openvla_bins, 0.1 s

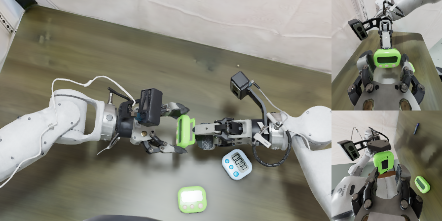R 69 48 890, -99 2 14, 14 28 95, 48. L 39 45 879, 98 12 18, -7 96 -28, 73. Camera 1044, 0 -28 -96

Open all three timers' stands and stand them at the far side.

129 129 130 128 128 128 101 128 128 128 128 128 128 67
